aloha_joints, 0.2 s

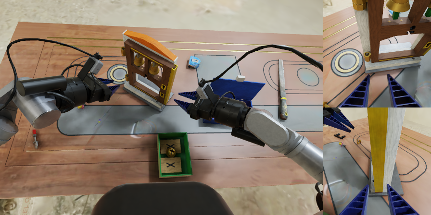R joints -38 -84 38 -113 55 -22 42, 461 -139 144, 53 76 -38, 82 -57 0, 32. L joints -49 65 -30 -110 72 48 80, 513 100 153, 59 -59 -55, -68 -73 6, 32. Camera 141 -7 723, 43 -10 -90, -5 -99 9
[-0.864, 1.142, -0.529, -1.921, 1.260, 0.835, 1.400, 0.31, -0.664, -1.462, 0.656, -1.971, 0.965, -0.384, 0.730, 0.31]

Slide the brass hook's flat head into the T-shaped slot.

[-0.930, 1.145, -0.560, -1.781, 1.375, 0.928, 1.522, 0.29, -0.664, -1.462, 0.656, -1.971, 0.966, -0.384, 0.731, 0.32]
